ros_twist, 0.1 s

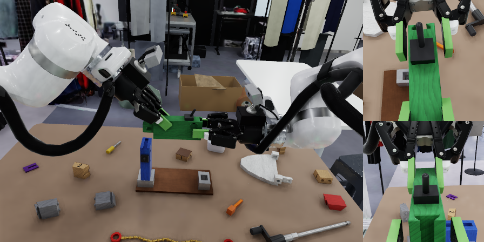R 454 -46 254, -1 100 -1, 100 1 1, 48. L 453 34 271, 1 -72 -69, -100 -1 0, 29. Camera -115 16 593, 87 -3 -49, -1 -100 6

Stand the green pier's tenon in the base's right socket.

right_twist: {linear: {x: -0.001, y: 0.019, z: -0.001}, angular: {x: 0.00, y: 0.00, z: 0.00}}
right_gripper: {position: 0.048}
left_twist: {linear: {x: 0.000, y: 0.000, z: 0.000}, angular: {x: 0.00, y: 0.00, z: 0.00}}
left_gripper: {position: 0.000}
